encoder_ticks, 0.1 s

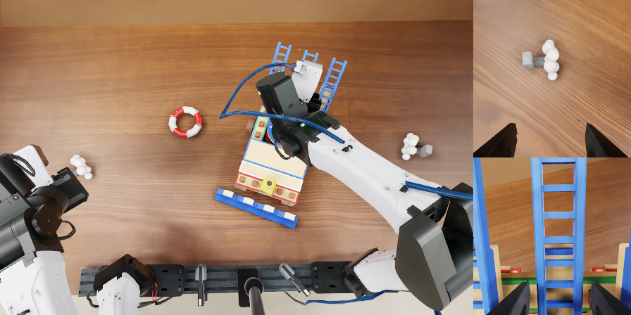R joints 31 96 63 -15 40 36, 416 -124 166, 76 -29 -58, -35 -94 1, 43. L joints 33 49 47 -53 0 1, 195 377 191, 48 30 -82, 53 -85 0, 45. Camera 61 29 780, 30 -1 -95, -2 -100 0
2406,3140,2765,1872,2501,2456,43,2419,2602,2580,1444,2045,2060,45

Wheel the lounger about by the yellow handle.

2409,3133,2759,1871,2514,2464,43,2419,2602,2580,1444,2045,2060,46
